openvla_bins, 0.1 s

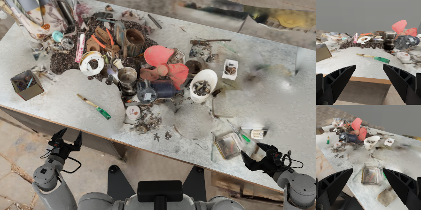R 407 198 1000, -35 -41 84, 91 -36 20, 80. L -420 132 1142, 17 -68 71, 98 19 -5, 80. Camera 1219, 1 -43 -90

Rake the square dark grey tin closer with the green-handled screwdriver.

128 128 128 128 128 128 255 128 116 132 134 129 119 255
